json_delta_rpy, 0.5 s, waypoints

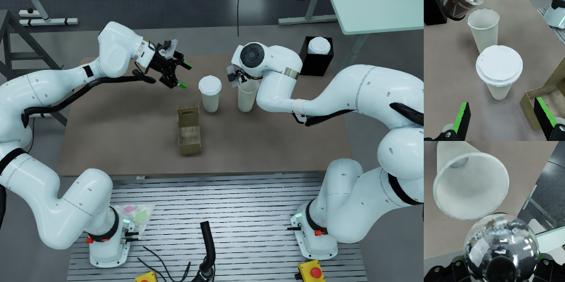R 515 -214 207, 50 -25 -83, 85 33 41, 73. L 503 76 191, -16 -79 -59, -98 20 0, 89. Camera -222 -8 1124, 43 0 -90, -3 -100 -1

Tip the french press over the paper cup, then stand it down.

{"right": {"position": {"x": 1.4, "y": 0.7, "z": 3.4}, "rotation": {"roll": -0.1, "pitch": -0.4, "yaw": 0.0}, "grip": 0.36}, "left": {"position": {"x": 0.1, "y": 0.0, "z": 0.0}}}
